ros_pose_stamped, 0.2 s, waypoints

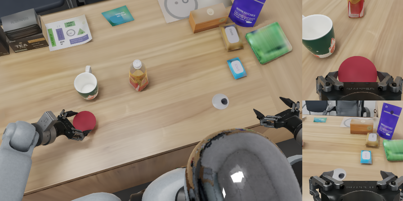R 298 -343 185, 78 21 -59, 24 -97 -2, 102. L 400 293 41, 32 -56 -77, -87 -49 0, 87. Camera -23 119 1288, 34 -7 -94, -19 -98 0
right_pose: {position: {x: 0.2981, y: -0.3434, z: 0.1846}, orientation: {x: -0.885, y: -0.102, z: -0.449, w: 0.064}}
right_gripper: {position: 0.1018}
left_pose: {position: {x: 0.3995, y: 0.2932, z: 0.0413}, orientation: {x: 0.812, y: -0.473, z: 0.296, w: 0.170}}
left_gripper: {position: 0.0868}

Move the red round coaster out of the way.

left_pose: {position: {x: 0.4512, y: 0.3425, z: 0.0401}, orientation: {x: 0.814, y: -0.469, z: 0.298, w: 0.170}}
left_gripper: {position: 0.0744}
